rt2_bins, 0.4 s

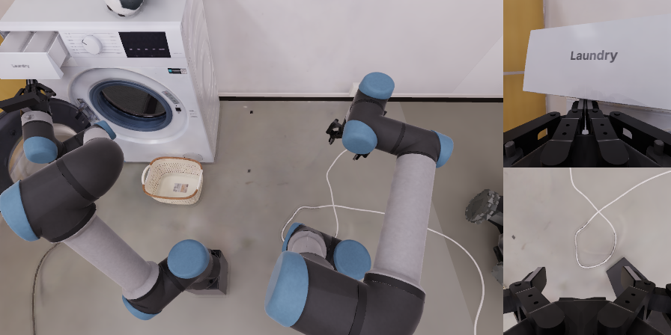R 334 -246 620, 2 -1 -100, -66 -75 0, 85. L 515 789 741, 91 41 8, 41 -91 1, 1. Camera -153 42 1373, 48 2 -87, 1 -100 -1

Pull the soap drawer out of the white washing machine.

0 128 128 128 128 128 128 0 127 128 115 128 128 128 255
